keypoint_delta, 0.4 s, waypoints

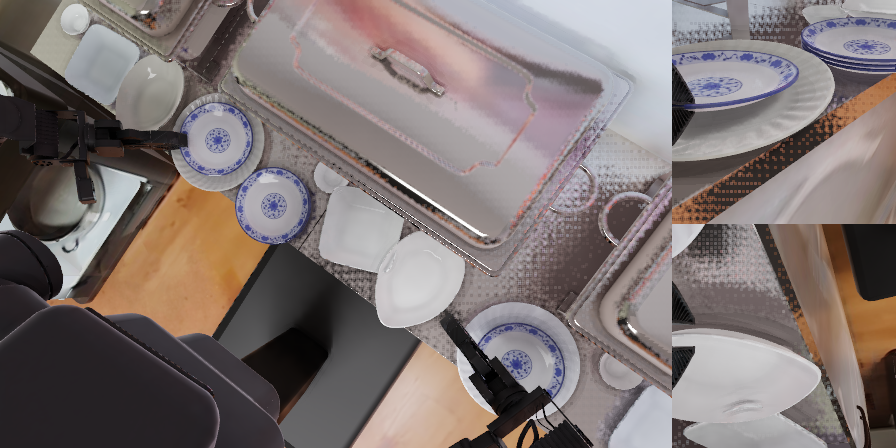R 52 801 -128, -47 68 56, -44 -73 52, 15. L -477 824 222, 84 54 6, -54 84 -7, 3. Camera 862, -18 98 6, 98 18 0

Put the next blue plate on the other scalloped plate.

R492510506505503500502497506 L502496499495510500507492501
